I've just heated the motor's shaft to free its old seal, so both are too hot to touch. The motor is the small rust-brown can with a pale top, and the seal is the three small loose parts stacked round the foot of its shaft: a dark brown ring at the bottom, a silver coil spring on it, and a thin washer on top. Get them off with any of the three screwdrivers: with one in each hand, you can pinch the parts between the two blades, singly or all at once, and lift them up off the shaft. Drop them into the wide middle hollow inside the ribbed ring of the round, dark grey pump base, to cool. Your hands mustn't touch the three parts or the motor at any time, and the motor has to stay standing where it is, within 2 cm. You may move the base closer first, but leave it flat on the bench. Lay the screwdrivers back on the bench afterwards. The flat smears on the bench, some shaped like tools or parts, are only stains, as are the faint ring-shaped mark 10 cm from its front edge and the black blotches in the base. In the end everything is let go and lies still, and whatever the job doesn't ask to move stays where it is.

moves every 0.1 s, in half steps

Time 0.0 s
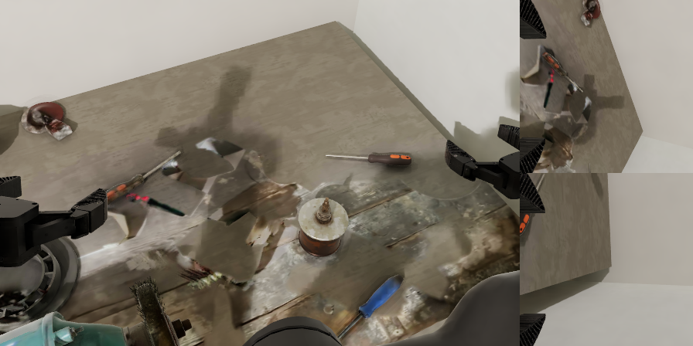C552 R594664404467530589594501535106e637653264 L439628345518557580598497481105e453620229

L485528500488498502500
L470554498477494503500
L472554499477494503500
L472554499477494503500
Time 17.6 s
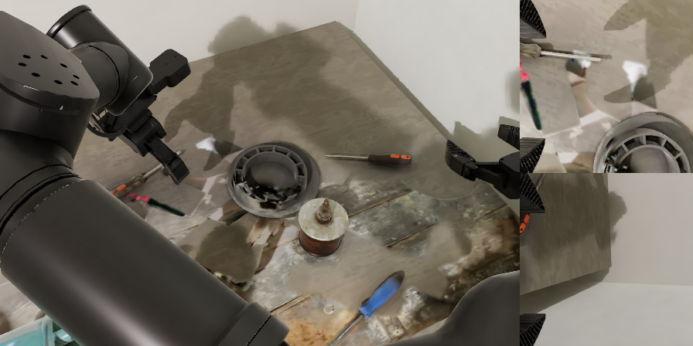C552 R594664404467530589594501535106e637653264 L455681395516597517573500432106e453575314

L440506492503508499500
L426510484500506500500
L453510488
L462508492
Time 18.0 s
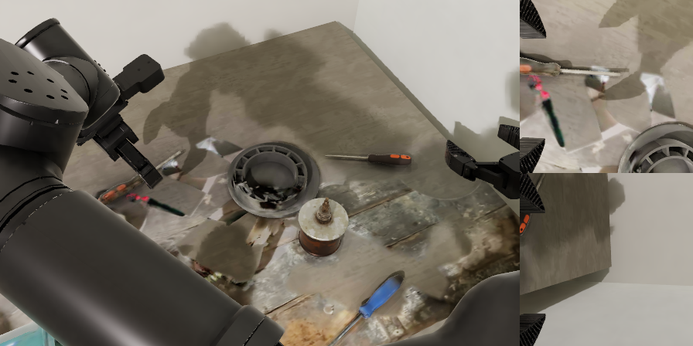C552 R594664404467530589594501535106e637653264 L445682394517597517571500429106e451577312

L464508493
L462508492
L468508493
L475506493
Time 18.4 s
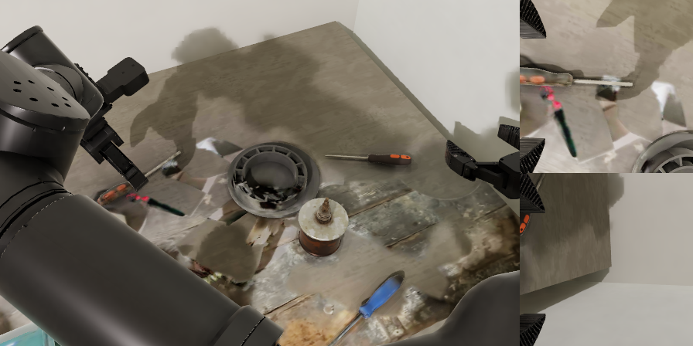C552 R594664404467530589594501535106e637653264 L438683393517597517571500429106e451579312

L481506494
L485504496
L485504496
L486504496
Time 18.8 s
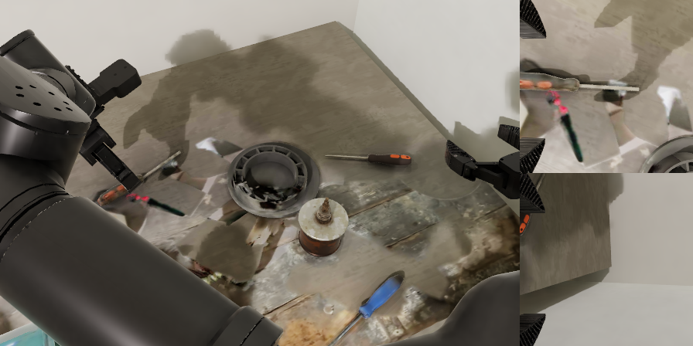C552 R594664404467530589594501535106e637653264 L435684393517597517571500429106e451580312

L486504496
L488504497
L491502496
L495502496
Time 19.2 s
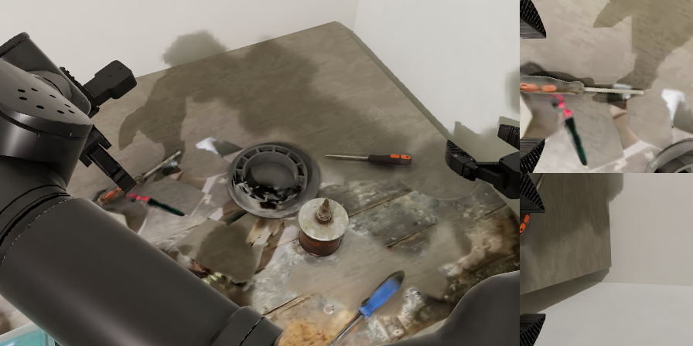C552 R594664404467530589594501535106e637653265 L434684392517597517571500429106e451581312

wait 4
R497500503e499500502
R488502508501494498500e497504512
R474508515502486496500e497506523
R463510521502482496500e496510535
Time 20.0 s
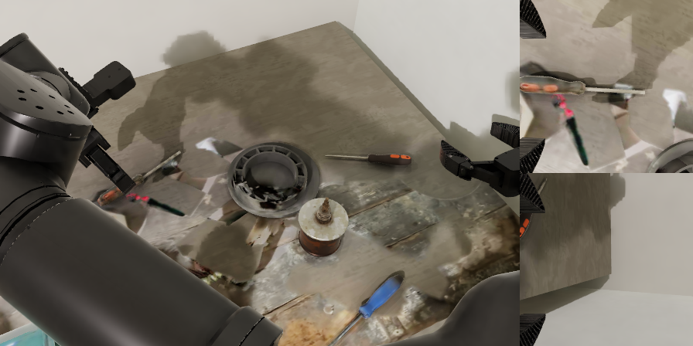C552 R591666405461530587591499541106e636654268 L433684392517597517571500429106e451581312

R453512528502476494500e493512547
R445514531501470492500e491512557
R441516531500468489500e489510565
R437518530501466487500e489508571
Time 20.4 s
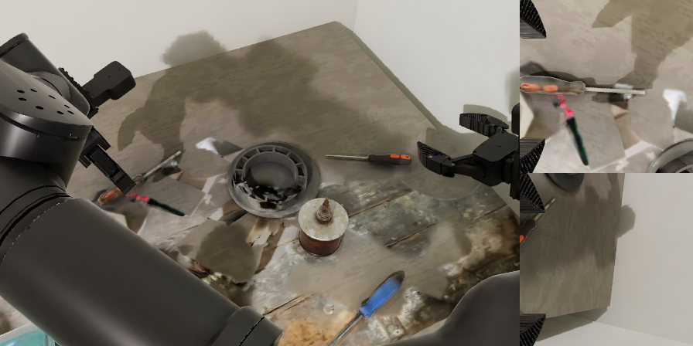C552 R579669410445533576579493561106e634656280 L433684392517597517571500429106e451581312

R436522527499462487500e489504576
R440524524496460485500e487500581
R447524521494460482500e485496585
R456524516493460480500e487492586
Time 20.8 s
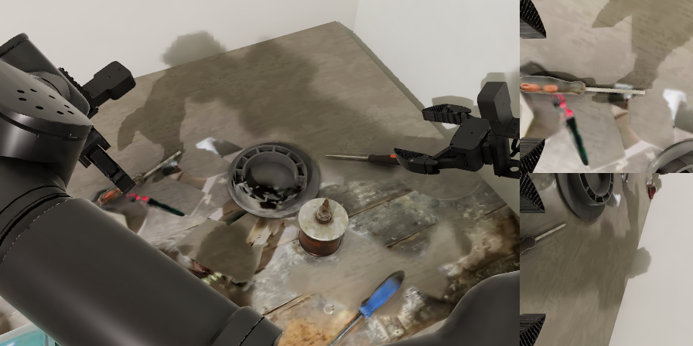C552 R568675413430542558559488580106e632657293 L433684392517597517571500429106e451581312

R467524512490462478500e488486584
R476522509487464479500e487482581
R487518505487466479500e488478578
R498514504487470479500e489476571
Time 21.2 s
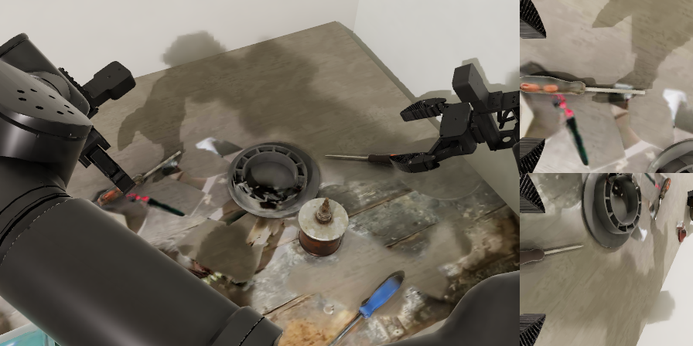C552 R563681413426560530530490595106e629653311 L433684392517597517571500429106e451581312

R506508502485474478500e489474565
R511504500486478481500e491474557
R513500499487482484500e493476547
R514500497488486486500e494480539
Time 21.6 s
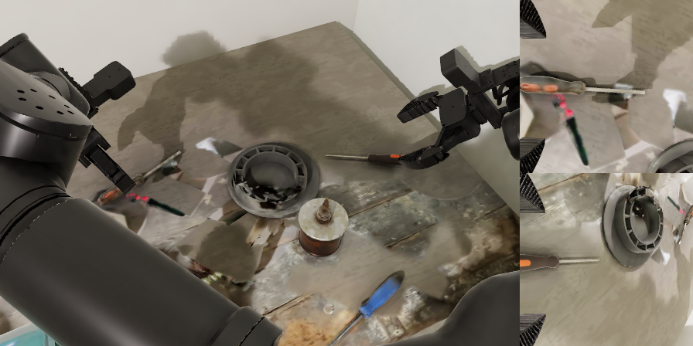C552 R566683411431572511514498599106e628648321 L433684392517597517571500429106e451581312

R511498500493490491500e496484529
R508498501496494494500e497490516
R504500502e499494508
hold
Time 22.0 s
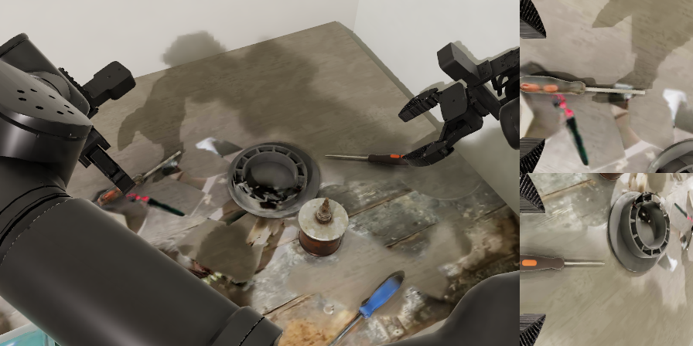C552 R567682411433574507511500599106e627646325 L433684392517597517571500429106e451581312

hold
hold
hold
R500518500500502500460 L499518502500506500460
R500532500500504500460 L498532504500510500460
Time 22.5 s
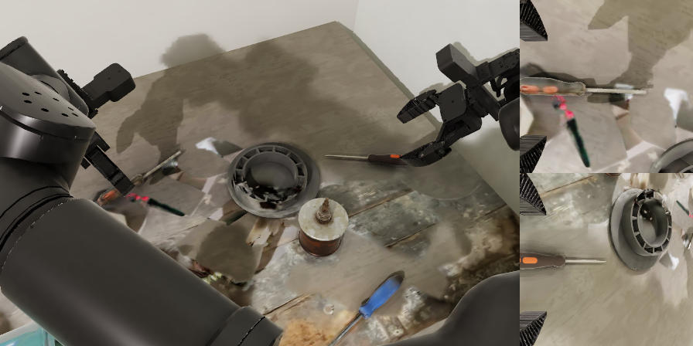C552 R567683412434574508511499599102e627646325 L433685392517597517569500428102e451582312

R498532495498502499460 L502532501500508500460
R497524497498502499460e528496501 L501524503500506500462
R498522499499502502477e532494503 L500520504500506500478
R505522498501500498487 L503520503500506500488
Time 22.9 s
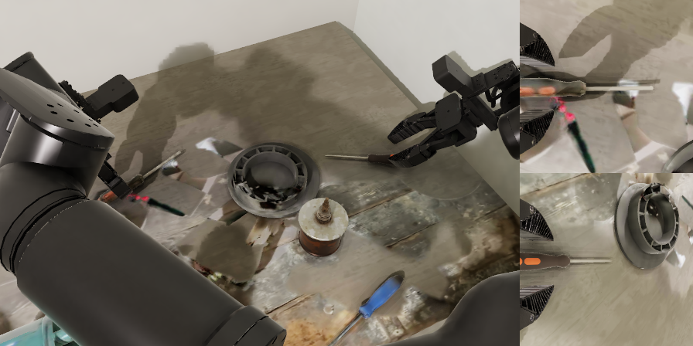C552 R567689412434574509513500599049e631646324 L433691392518597515565500424049e453588314

R500518496500500500495 L503516503
R500516496 L503512503
R500514496e516496503 L503510503
R499512497e518494503 L504510502
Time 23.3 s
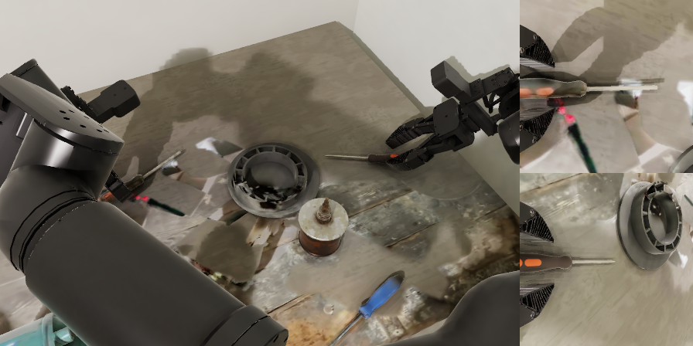C552 R567692412433574509513500599047e632646324 L432694392518597515564500424047e454590315

R503512499 L504510502
R498510499 L503508503
R498506499 L503506503
L506502502
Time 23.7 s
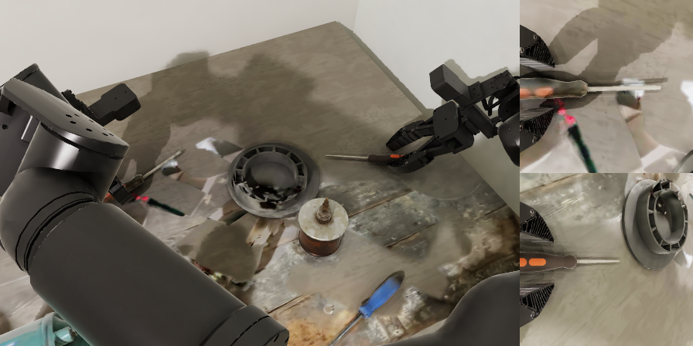C552 R567693412434574509513500599047e633646324 L432696392518597515564500424047e455592315

Re510496502 L506500502
Re510496502 L505498504
L503498503
L503498503
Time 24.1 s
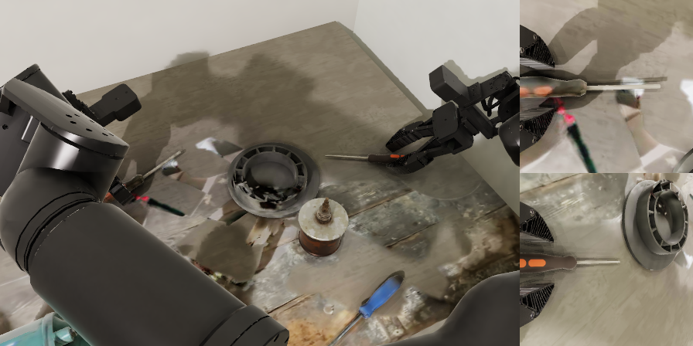C552 R567694412434574509513500599047e634645324 L433696392518597515564500424047e455592315

L503498503
hold
hold
hold
hold
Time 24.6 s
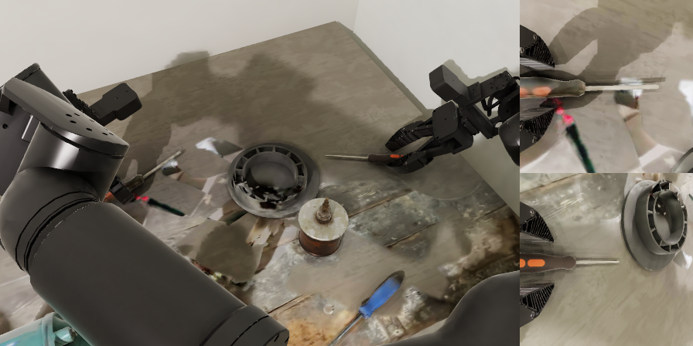C552 R567694412433574509513500599047e634645325 L433695393518597515564500424047e455592315

hold
R500500500500502500460 L500500500500502500460
R500500500500502500460 L500500500500502500460
R501502498500500500464 L498500499500500500464
